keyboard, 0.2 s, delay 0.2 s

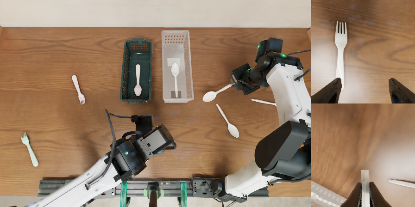R 322 651 263, -10 98 18, 45 20 -87, 10. L -14 629 35, 20 95 26, 97 -23 10, 56. Camera 750, 0 96 27, 100 0 0

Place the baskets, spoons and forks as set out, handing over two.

R> a14 r12 s12 i7 e4 j1 x10 L> d12 r6 w9 i2 q4 l7
